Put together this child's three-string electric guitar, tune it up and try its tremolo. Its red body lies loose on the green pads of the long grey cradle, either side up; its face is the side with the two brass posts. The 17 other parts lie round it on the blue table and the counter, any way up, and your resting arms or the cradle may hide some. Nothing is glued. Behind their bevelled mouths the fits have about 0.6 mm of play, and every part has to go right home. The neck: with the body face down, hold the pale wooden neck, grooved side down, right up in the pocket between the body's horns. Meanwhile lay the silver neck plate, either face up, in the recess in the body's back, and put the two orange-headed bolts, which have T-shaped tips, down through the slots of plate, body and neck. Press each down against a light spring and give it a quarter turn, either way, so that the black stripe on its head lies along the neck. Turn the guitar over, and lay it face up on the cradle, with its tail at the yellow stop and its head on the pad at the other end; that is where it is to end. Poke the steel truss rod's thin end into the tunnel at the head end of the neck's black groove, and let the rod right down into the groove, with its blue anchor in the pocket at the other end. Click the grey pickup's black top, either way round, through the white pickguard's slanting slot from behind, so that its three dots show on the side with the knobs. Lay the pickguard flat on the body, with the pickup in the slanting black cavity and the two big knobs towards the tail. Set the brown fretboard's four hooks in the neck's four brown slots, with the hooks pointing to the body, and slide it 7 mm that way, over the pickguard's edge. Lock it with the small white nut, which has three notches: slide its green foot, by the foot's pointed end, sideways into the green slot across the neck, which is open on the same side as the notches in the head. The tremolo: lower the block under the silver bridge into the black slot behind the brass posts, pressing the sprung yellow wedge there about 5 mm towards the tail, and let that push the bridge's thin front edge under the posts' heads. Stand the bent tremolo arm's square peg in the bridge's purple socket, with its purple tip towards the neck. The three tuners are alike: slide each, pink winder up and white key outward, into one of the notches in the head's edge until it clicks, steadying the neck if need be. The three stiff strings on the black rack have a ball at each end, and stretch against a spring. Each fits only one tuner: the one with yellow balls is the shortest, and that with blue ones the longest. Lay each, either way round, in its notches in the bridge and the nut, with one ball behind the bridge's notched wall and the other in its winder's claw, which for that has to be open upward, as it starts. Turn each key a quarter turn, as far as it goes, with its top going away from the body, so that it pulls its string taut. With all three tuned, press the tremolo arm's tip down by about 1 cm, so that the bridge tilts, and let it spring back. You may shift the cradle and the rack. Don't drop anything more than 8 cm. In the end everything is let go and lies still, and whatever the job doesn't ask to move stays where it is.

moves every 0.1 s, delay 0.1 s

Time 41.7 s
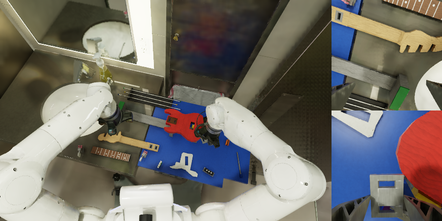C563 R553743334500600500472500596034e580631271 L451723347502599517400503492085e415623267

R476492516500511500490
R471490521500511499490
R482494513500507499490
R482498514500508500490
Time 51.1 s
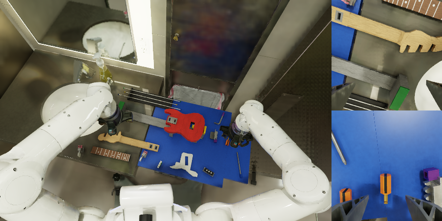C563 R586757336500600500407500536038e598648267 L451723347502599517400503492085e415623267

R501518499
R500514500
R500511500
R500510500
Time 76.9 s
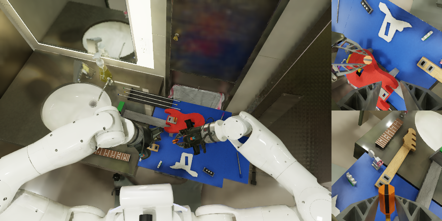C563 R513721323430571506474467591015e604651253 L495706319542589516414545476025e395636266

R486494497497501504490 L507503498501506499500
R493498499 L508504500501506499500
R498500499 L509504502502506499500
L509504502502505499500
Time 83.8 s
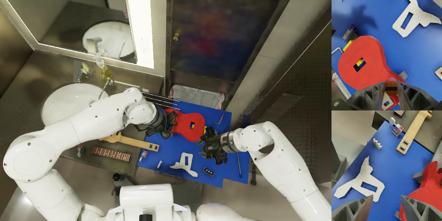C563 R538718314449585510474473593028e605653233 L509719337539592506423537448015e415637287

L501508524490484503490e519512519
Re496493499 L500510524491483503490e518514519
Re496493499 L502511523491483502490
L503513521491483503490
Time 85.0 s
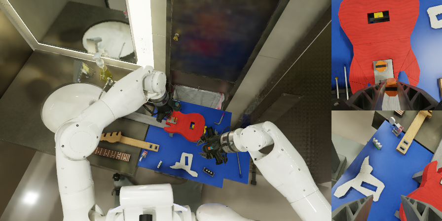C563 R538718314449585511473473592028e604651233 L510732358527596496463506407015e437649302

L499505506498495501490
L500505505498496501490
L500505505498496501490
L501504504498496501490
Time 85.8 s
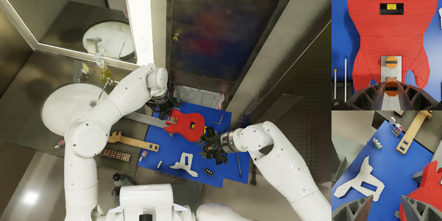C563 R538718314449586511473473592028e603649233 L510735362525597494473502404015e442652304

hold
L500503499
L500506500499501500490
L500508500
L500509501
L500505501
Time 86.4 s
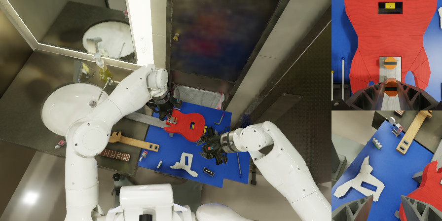C563 R538718314449586511473473592028e603649233 L510737361525596493472501404015e443653305

L500502500
hold
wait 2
L500503500
L499506500
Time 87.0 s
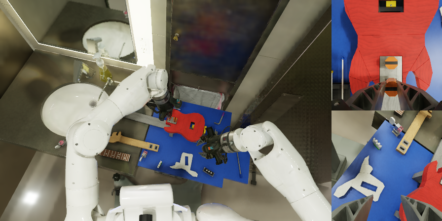C563 R538718314449586511473473592028e603649233 L510738362525596493472501404015e443654305

L499507499
L499505500
L499502500
hold
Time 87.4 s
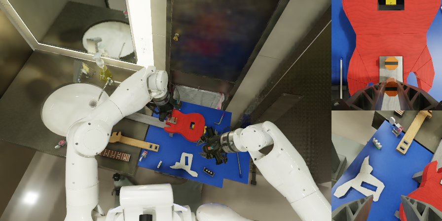C563 R538718314449586511473473592028e603649233 L510740361525597493472501404015e443655305

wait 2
L500503500
L500505500
L500507499
L499508500
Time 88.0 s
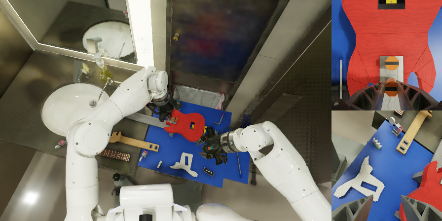C563 R538718314449586511473473592028e603649233 L510741362525597493472501404015e443655305

L499505500
L500502499
hold
hold
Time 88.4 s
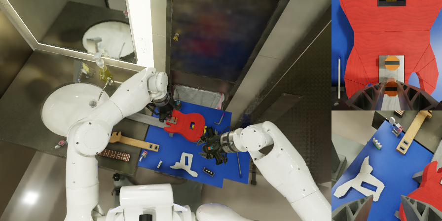C563 R538718314449586511473473592028e603649233 L510742362525597493472501404015e442656306

hold
hold
L500500500499500499514
L500500500499500499511
L500500500500500500508
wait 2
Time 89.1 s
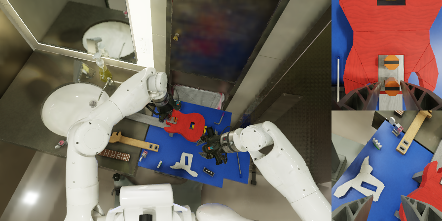C563 R538718314449586511473473592028e603649233 L510743362526596493472500404025e442656306

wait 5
L497489501
L494478502
L483487496499499495511
L474502488498499491511
L475510484497500493506
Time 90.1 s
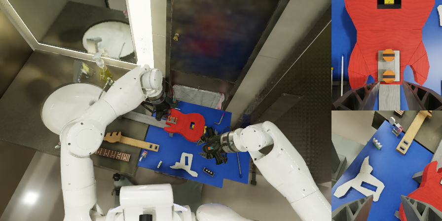C563 R538718314449586511473473592028e603649233 L505738361530595493473501404032e436653304

L481513481497501493511
L478516481497500492511
L474519480496500491506
L475520479496500491507
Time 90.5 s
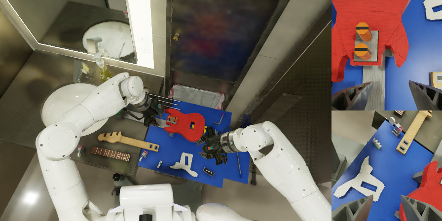C563 R538718314449586511473473592028e603649233 L496742355541590490473501404045e418655301

L474521479496500491507
L475520479497500491500
L475521480497499492500
L475520480496500492500
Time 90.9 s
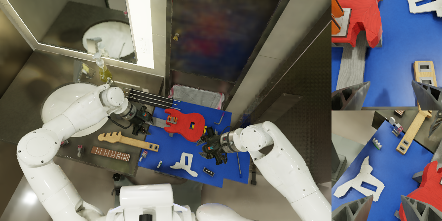C563 R538718314449586511473473592028e603649233 L485750347553583487474501404051e403661296

L477518482496500492500e471523486
L484513488498500495500e480517490
L489509490498500495500
L489508490499500495500
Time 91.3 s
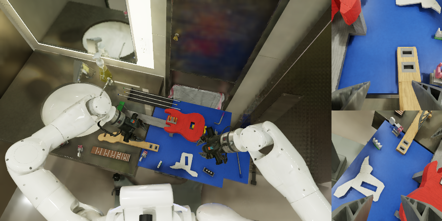C563 R538718314449586511473473592028e603649233 L477755341561577484474501403051e393667290

L487511490498499497500
L491508491498500497500
L493506493499500497500
L492507495
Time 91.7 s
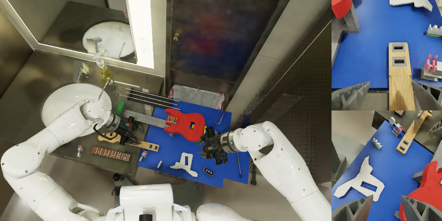C563 R538718314449586511473473592028e603649233 L474758338566573483474501403051e389670287

L494506495499500498500
L495505495
L493506496499500499500
L494505496499500498500
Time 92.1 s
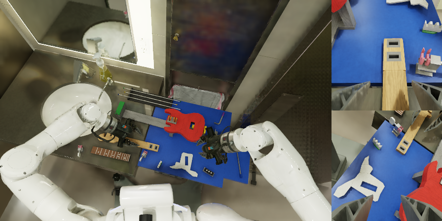C563 R538718314449586511473473592028e603649233 L471760337568572483474501403051e387672286

L495504497
L497502499
hold
hold
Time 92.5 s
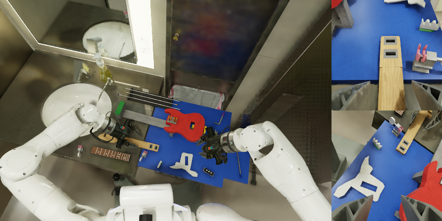C563 R538718314449586511473473592028e603649233 L470761336569571482474501403051e387673285

hold
L506508498
L511513496
L511513495
L508511496499500501500
L507509496
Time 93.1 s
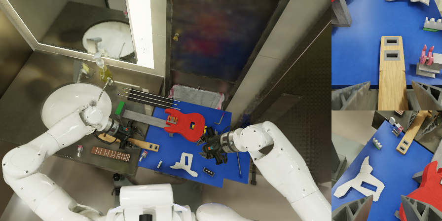C563 R538718314449586511473473592028e603649233 L474764335569570482475500403051e388674287

L506508496
L504506497
L504506498
L505506498
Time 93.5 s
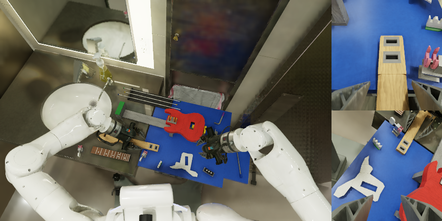C563 R538718314449586511473473592028e603649233 L476767335569571482475500403051e389675288

L505506497
L504505497
L503504498
L501502499
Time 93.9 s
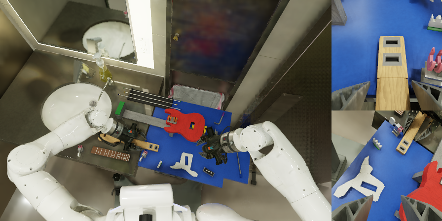C563 R538718314449586511473473592028e603649233 L478769334569571482475500403051e390675289

hold
hold
hold
L500501499500499500460
L500501500500499500460
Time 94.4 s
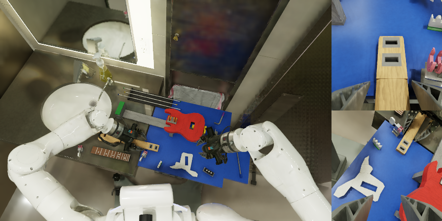C563 R538718314449586511473473592028e603649233 L478769334569571482475500403045e390675289

L500500499500500500462
L500500499500500500466
L500501500500500500466
L500501500500500500466
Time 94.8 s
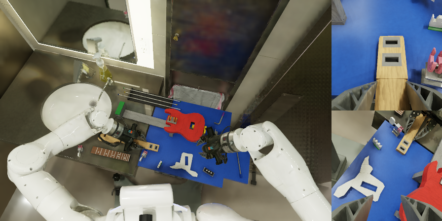C563 R538718314449586511473473592028e603649233 L478769334569571482475500403035e389675289

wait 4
L500483501
L501467503
L505452515
L507447523
L508446530502501500490
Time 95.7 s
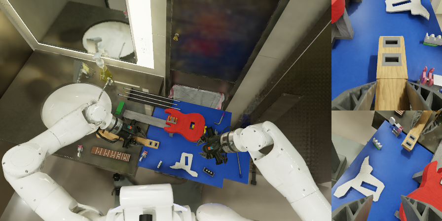C563 R538718314449586511473473592028e603649233 L478756336568571481475498403035e390671288

L508447531
L508462534e517497514
L507476536e521504518
L507484533500500499490
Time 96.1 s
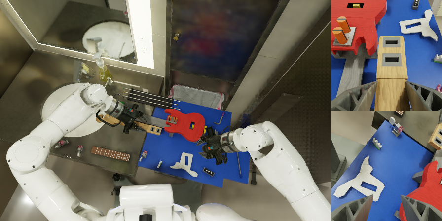C563 R538718314449586511473473592028e603649233 L481739348568571481474499404035e396667293

L507500530
L506517529501500500490
L505525524
L503515517
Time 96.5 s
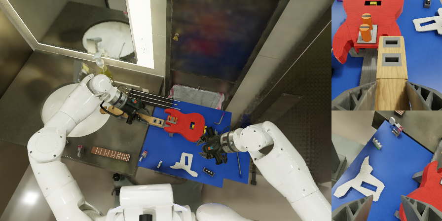C563 R538718314449586511473473592028e603649233 L484742359567571480472499404035e406671301

L502512513
L503511512
L503512510
L502508510
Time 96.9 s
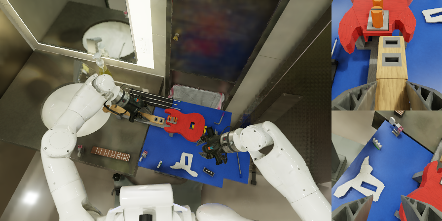C563 R538718314449586511473473592028e603649233 L485749364567572480473499404035e412676305

L502506508
L502504507
L502503506
L503503505
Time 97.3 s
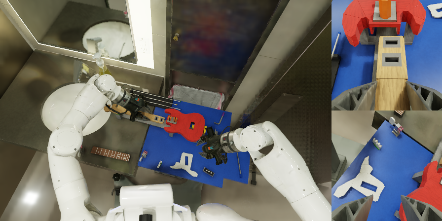C563 R538718314449586511473473592028e603649233 L485753367567572481473499404035e416679307

L502503505
L502503505
L502501504
L502498502
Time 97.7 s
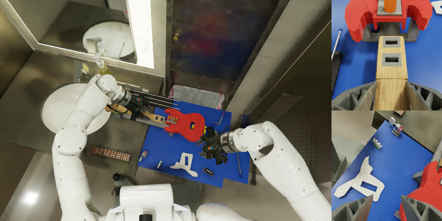C563 R538718314449586511473473592028e603649233 L486755368567572481473499404035e418681308

L501497501
L501497501
L501497501
L502497501
L501498500
hold
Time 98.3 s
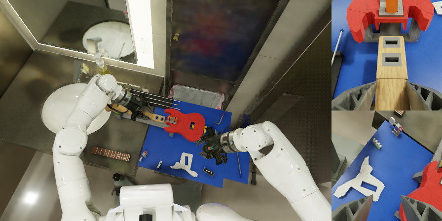C563 R538718314449586511473473592028e603649233 L486755369567571481473500404035e419681308

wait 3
L503499500500501500490
L506499500500502499490
L508499500
L505501500
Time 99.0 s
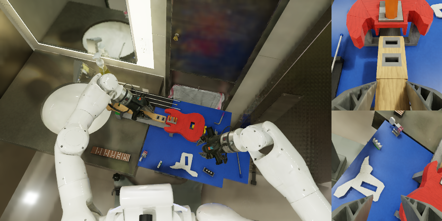C563 R538718314449586511473473592028e603649233 L488754368568571480471500404035e420682308

L503500500
hold
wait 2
L503501499
L507501497
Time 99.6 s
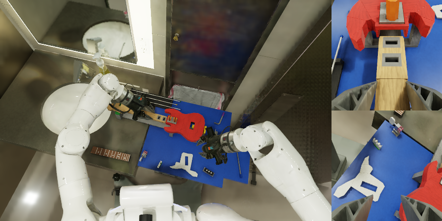C563 R538718314449586511473473592028e603649233 L489754368568571480471500404035e420682309

L508500496
L507500496
L508500497
L511501496
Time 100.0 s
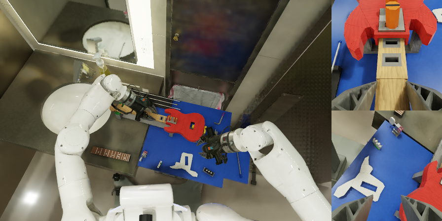C563 R538718314449586511473473592028e603649233 L492754367568570480471500404035e420681309

L512501496
L512501495
L511501496
L509501496
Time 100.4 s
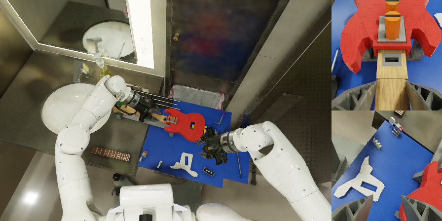C563 R538718314449586511473473592028e603649233 L497754366568570480472500404035e421680309

L507500497
L504500499
L504500498
L506501498
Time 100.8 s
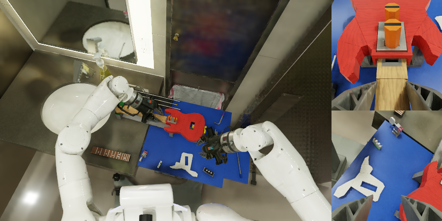C563 R538718314449586511473473592028e603649233 L500754365568571480471500404035e421680309

L507500498
L506500498
L503500499
hold
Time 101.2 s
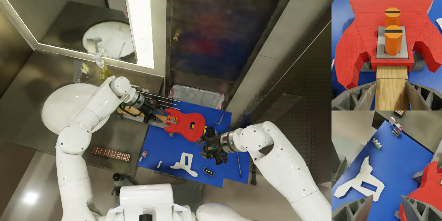C563 R538718314449586511473473592028e603649233 L502754364568571480471500404035e422679309

hold
hold
L500498500500499499490
L501496500
L501495499
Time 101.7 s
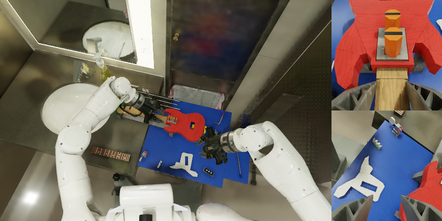C563 R538718314449586511473473592028e603649233 L502754364568570480472500404035e421679309

L501495500
L500494500
L500494500
L501496500
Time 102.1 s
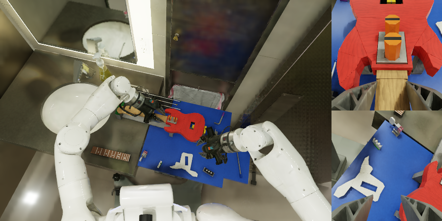C563 R538718314449586511473473592028e603649233 L503752364568570480472500404035e421678309

L501498500
L501498500
L500498500
L500498500
L501498500
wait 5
L500501500
hold
hold
hold
hold
R494505512498499498500
R487509525497497496500
R483511530497497496500
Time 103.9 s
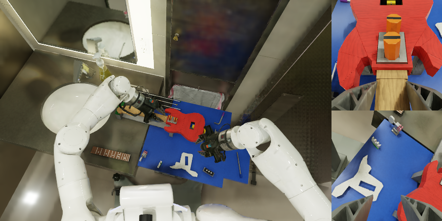C563 R536719317451587509471474592028e603648238 L503751364568570480472500404035e421678309

R490509519498498497500
R490509519497498497500
R486510526496497496500
R484512531496497496500
